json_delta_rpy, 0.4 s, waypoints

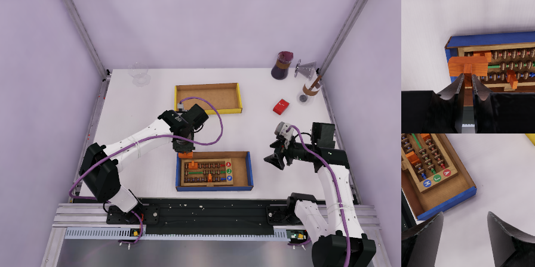R 191 -208 170, 41 78 -47, 88 -47 -1, 58. L 222 105 126, 35 0 -94, -4 -100 -1, 10. Camera -179 25 966, 49 2 -87, 1 -100 -2

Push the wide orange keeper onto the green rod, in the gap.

{"right": {"position": {"x": -0.1, "y": 0.5, "z": -0.1}, "rotation": {"roll": 0.1, "pitch": 0.1, "yaw": -0.1}}, "left": {"position": {"x": -37.7, "y": -22.6, "z": -1.2}, "rotation": {"roll": -0.6, "pitch": 0.1, "yaw": 6.0}, "grip": 0.00}}
